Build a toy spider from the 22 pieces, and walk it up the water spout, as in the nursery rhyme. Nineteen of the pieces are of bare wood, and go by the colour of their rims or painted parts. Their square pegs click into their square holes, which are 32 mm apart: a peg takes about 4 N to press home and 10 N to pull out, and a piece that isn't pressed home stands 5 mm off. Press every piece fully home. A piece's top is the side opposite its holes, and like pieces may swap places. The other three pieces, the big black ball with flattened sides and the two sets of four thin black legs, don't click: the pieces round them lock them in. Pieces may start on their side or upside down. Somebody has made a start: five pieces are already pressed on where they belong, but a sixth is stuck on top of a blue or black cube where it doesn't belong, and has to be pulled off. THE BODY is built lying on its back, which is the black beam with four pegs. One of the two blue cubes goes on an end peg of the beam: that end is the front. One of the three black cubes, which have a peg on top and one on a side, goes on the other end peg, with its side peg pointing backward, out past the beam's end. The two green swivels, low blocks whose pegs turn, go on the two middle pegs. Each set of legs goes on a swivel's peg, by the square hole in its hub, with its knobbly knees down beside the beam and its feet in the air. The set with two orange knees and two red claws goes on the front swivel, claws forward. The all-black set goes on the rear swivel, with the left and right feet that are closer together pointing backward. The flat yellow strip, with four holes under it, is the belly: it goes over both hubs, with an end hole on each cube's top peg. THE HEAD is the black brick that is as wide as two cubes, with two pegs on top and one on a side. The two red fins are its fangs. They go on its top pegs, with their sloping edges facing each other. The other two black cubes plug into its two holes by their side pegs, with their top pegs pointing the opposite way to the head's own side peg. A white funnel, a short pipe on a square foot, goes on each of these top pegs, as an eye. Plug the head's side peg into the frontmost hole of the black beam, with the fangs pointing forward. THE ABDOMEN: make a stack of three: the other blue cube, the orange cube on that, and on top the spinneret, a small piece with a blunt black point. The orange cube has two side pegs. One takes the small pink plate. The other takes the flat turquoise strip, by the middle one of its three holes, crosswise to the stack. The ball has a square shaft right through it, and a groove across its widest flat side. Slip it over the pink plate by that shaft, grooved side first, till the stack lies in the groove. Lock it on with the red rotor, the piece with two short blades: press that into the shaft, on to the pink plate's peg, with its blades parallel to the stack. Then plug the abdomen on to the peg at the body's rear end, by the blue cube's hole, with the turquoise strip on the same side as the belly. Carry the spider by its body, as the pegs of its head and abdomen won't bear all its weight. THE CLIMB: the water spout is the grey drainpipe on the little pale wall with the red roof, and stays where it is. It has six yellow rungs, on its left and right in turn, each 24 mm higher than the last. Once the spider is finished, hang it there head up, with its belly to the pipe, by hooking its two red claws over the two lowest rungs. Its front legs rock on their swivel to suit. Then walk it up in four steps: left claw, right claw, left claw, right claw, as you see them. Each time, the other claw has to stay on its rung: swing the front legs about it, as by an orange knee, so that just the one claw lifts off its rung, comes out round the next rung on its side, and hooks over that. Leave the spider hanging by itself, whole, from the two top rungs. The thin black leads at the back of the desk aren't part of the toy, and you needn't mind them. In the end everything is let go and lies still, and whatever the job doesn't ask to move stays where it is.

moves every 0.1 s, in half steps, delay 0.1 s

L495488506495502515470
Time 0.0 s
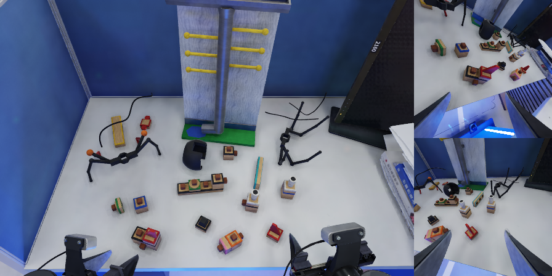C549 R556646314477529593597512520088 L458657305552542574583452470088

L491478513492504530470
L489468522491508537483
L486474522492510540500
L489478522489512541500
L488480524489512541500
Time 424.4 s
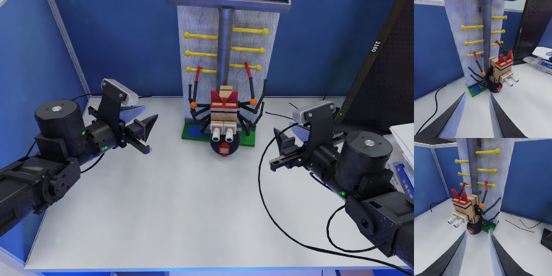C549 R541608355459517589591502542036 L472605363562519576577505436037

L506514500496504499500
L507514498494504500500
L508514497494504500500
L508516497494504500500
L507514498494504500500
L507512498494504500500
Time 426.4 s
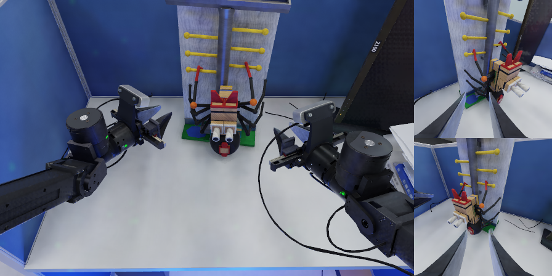C549 R541608355459517589591502542036 L480616376567503574574495433037

L523520517517506477500
L519522509515506479500
L516522503513506482500
L511516499510506485500
L510506504508504491500
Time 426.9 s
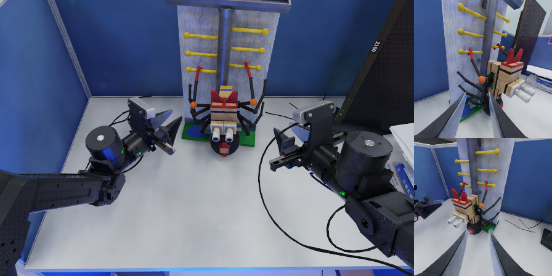C549 R541608355459517589591502542036 L484623379570488570570491429037

L512498508505502494500
L512494510
L511498509
L508500509503498497500
L511502509
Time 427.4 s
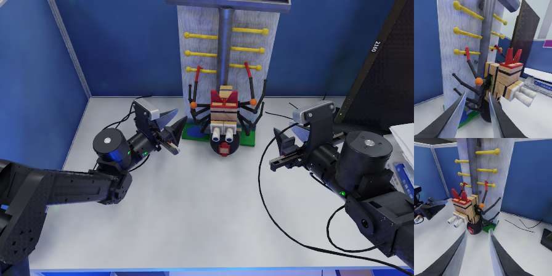C549 R541608355459517589591502542036 L488623380571483568567491427037

L506500508
L500498506
L496498505
L496500502
L496500502
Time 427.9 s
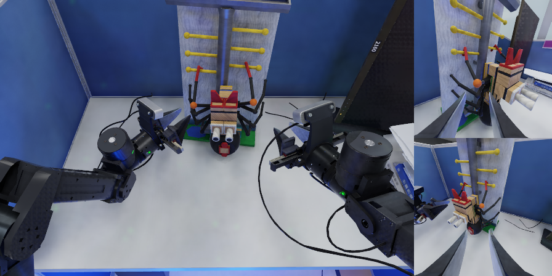C549 R541608355459517589591502542036 L489624381572483568567490427037

L496500502
hold
hold
hold
hold
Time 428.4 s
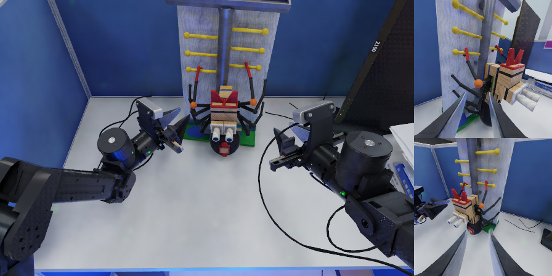C549 R541608355459517589591502542036 L489624381571482568568490427037

hold
L508498509
L515496516
L514498512
L514502512500502500500
L514500515
L515500513
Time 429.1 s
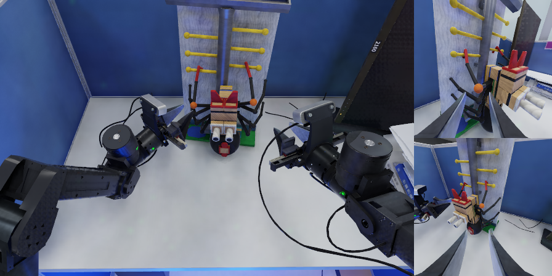C549 R541608355459517589591502542036 L491623385571481568568491427037

L511500509
L508502509
L509500511
L514500512
L515500510
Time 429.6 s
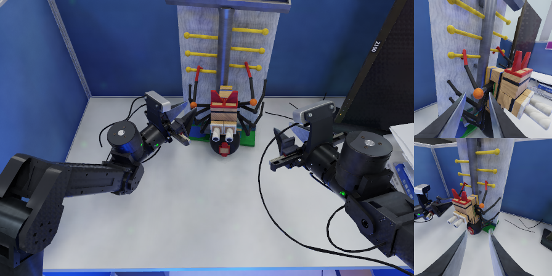C549 R541608355459517589591502542036 L493622386571481568568491427037

L509502508499500502494
L505502504499500502494
L502502501500500500488
L502502501500500500488
L502500501500500500488
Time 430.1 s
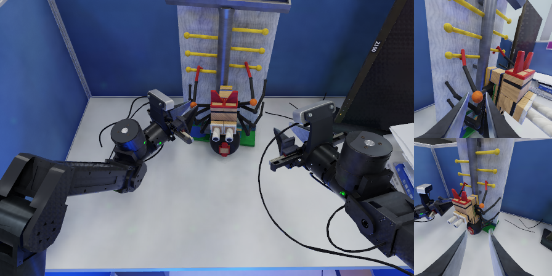C549 R541608355459517589591502542036 L495623387571481568568490427024

L502498501502500501488
L502498501502500501490
L502498501500500500491
L500498500500500500494
L500500500500500500494
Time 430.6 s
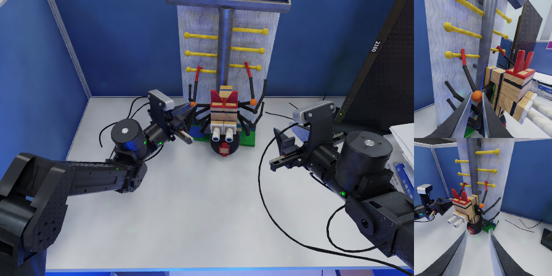C549 R541608355459517589591502542036 L495623388571481568568491427017

L502500501500500500504
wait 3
L497494500500500503500
L497490500500500506500
L494488500499500507500
L493482499501498508500
L491478498502496510500
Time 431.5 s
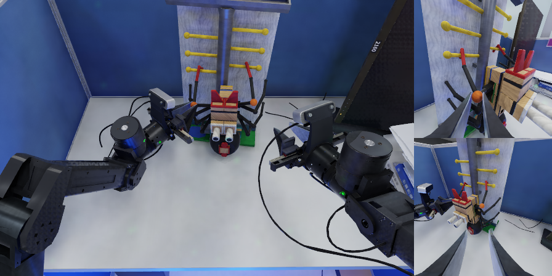C549 R541608355459517589591502542036 L495622388572485568567492427017

L490476496504496511500
L490474496506494511500
L490472496506494511500
L492468491509490513500
L493466483510484516500
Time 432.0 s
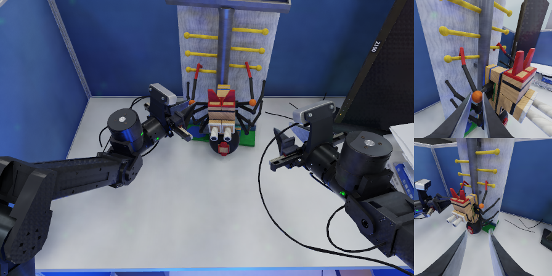C549 R541608355459517589591502542036 L494620387571492570570498428017

L494466482511482518500
L494464482511482518500
L499464480513480519500
L502462476511478520500
L504460474511478520500
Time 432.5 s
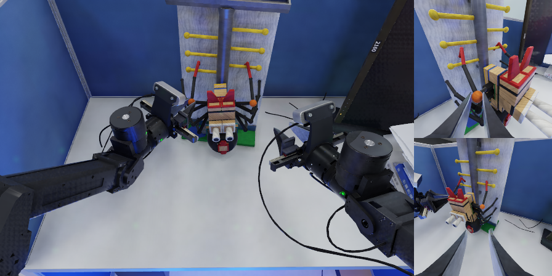C549 R541608355459517589591502542036 L494616383562500579578512439017

L502458473511478520500
L499458480510484522500
L498458487509490521500
L497458492507494519500
L498458490506494518500
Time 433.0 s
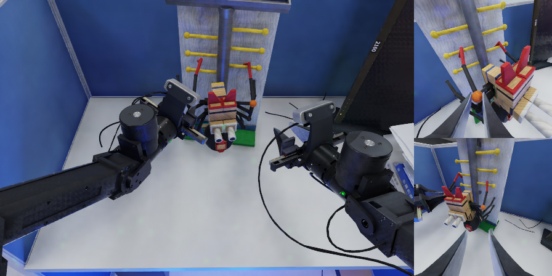C549 R541608355459517589591502542036 L495611379550508586582529450017

L497458495504498517500
L494460500505502515500
L494460500505504515500
L494458500504506514500
L497464500506504508500
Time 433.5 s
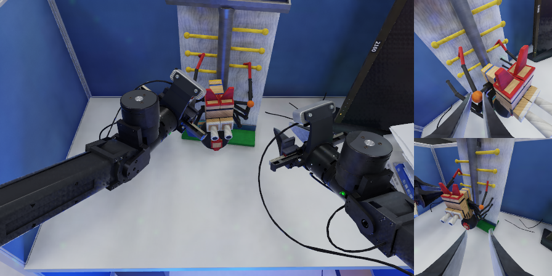C549 R541608355459517589591502542036 L494607379548517586577540450017

L498472499507504501500
L500474497507502498500
L500474497507502498500
L498474499507502498500
L500474497508502497500
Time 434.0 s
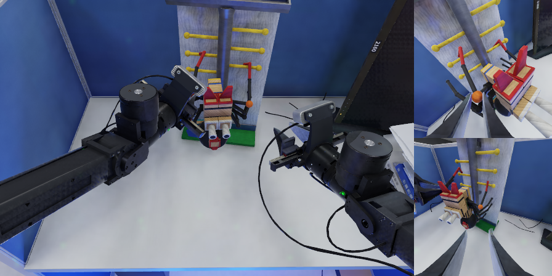C549 R541608355459517589591502542036 L494606379548519586575542449017

L500476497507502495500
L500476497507502495500
L498480499505502497500
L499484502505500497500
L499490502
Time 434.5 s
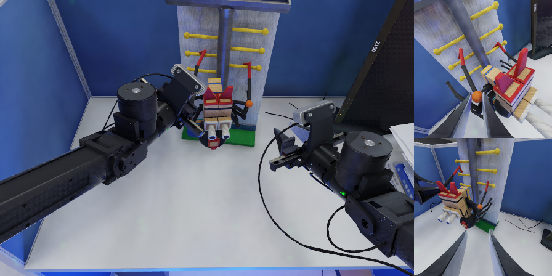C549 R541608355459517589591502542036 L494604379549517585574543449017

L499492502
L499492502
L499494502
L499496502
hold
